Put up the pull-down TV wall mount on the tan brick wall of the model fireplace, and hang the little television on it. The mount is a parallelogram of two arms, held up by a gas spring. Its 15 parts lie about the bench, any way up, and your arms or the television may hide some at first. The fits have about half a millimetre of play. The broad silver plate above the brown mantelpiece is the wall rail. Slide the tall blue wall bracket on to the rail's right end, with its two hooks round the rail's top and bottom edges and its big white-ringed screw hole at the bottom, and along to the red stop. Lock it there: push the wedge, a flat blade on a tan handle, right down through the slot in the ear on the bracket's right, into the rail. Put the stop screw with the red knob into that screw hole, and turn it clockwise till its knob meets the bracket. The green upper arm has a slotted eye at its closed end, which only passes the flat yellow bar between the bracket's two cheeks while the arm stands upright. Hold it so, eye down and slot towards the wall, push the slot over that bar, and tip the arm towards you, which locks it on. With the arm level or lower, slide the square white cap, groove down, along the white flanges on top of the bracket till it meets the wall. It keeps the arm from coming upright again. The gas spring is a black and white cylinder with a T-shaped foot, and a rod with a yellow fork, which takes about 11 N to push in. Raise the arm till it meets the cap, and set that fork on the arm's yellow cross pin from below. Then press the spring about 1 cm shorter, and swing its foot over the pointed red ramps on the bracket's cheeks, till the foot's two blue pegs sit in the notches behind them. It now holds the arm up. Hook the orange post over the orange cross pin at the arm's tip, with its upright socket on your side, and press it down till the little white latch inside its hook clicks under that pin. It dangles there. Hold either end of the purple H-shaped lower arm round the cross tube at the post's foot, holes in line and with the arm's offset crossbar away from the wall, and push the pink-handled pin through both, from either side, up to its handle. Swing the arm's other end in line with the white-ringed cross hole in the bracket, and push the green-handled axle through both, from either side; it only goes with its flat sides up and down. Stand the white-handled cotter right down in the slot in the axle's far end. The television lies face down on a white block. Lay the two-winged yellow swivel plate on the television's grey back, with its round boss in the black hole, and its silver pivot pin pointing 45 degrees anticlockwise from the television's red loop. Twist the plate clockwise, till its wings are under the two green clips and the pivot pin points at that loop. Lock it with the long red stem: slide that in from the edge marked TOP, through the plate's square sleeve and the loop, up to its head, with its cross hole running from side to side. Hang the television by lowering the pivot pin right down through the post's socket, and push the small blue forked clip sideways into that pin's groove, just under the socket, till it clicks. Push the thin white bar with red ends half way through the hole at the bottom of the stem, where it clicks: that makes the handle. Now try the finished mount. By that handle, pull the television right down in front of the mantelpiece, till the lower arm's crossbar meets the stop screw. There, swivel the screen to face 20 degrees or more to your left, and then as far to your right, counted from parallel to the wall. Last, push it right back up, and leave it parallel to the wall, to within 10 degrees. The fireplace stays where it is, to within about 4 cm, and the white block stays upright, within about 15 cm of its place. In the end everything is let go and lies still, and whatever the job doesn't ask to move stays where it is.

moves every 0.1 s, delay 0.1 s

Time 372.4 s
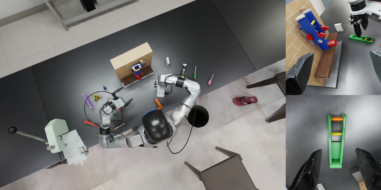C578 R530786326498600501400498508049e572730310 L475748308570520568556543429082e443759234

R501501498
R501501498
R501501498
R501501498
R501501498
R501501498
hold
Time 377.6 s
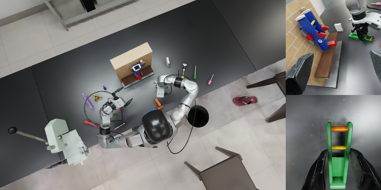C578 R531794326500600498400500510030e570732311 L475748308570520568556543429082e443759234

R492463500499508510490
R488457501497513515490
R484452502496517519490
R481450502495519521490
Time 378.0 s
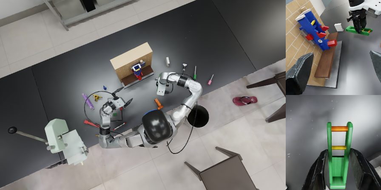C578 R528779327485599497404487523030e574726308 L475748308570520568556543429082e443759234

R481451503495520523490
R481452503495521523490
R481454503495521524490
R481455504495521524490
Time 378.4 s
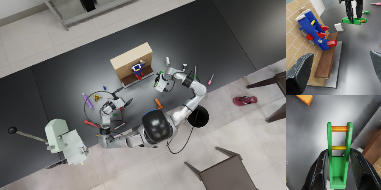C578 R523765328463593498416468545030e578722304 L475748308570520568556543429082e443759234

R482458504495521523490
R482459504496521523490
R482462504496521523490
R483463505496521523490
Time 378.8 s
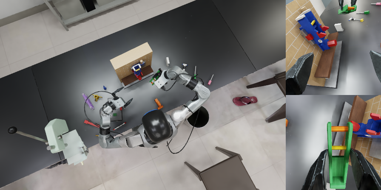C578 R517750330440580506442452566030e581719300 L475748308570520568556543429082e443759234

R483466505495522523490
R484468506495522523490
R485471506495522523490
R486472506495522523490
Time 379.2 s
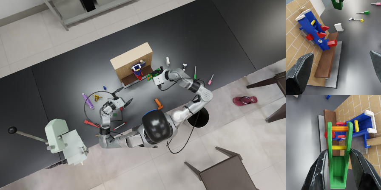C578 R510739331424562520476444579030e583717297 L475748308570520568556543429082e443759234

R486475506495522523490
R486477506495522522490
R487480507495522522490
R488482507495522522490
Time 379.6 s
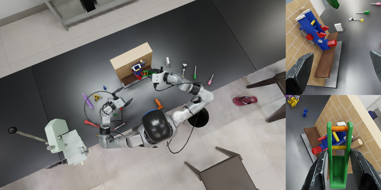C578 R505731333418541539513447584030e583717297 L475748308570520568556543429082e443759234

R488485507495522523490
R488486507495522523490
R488487507495522523490
R490489507495523523490
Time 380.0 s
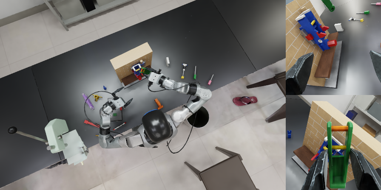C578 R499726335422523558547460579030e580718300 L475748308570520568556543429082e443759234

R492493508495523522490
R493496509495522521490
R494498509495520519490e470521524
R496498509496519518490e469523521
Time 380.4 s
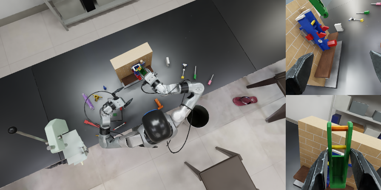C578 R494724337434510575572480566030e572721309 L475748308570520568556543429082e443759234

R498496508499517516490
R500491509501516515490
R501496508501512512490
R501500507501510509490
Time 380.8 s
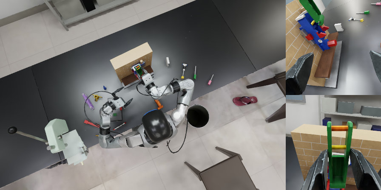C578 R491725338448503585585497552030e561729315 L475748308570520568556543429082e443759234

R502499505501507506490
R501497503501505505490
R503497503502504503490
R502497502502502502490
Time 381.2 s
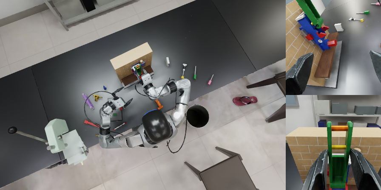C578 R491726339452501588588501548030e558731316 L475748308570520568556543429082e443759234

R502496502
R502496501
R502496501
R502496501
R501497501
R501496501
R501496501
R501496501
R501496501
R501496501
R501496501
R501496501
